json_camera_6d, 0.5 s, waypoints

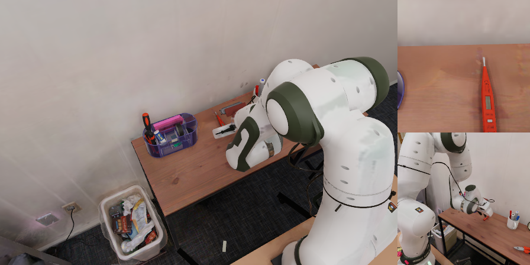R 128 -18 1151, -20 7 98, 92 -32 21, 39. Camera 1031, 0 -53 -85
{"arm": {"position": [0.128, -0.018, 1.151], "rotation": [-0.332, -0.943, 0.001, 0.923, -0.324, 0.209], "gripper": 0.039}}

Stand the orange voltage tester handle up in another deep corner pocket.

{"arm": {"position": [0.121, -0.015, 1.189], "rotation": [-0.332, -0.943, 0.001, 0.922, -0.324, 0.209], "gripper": 0.039}}
